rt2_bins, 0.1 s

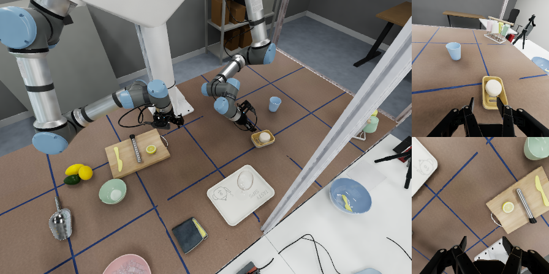R 344 -141 218, -14 12 -98, -68 -74 0, 88. L 526 296 103, 24 63 -74, 97 -22 13, 60. Camera 1066 -398 1074, -51 34 -79, 56 83 -1

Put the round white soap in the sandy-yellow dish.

0 128 128 128 128 128 128 0 128 128 128 128 128 128 80
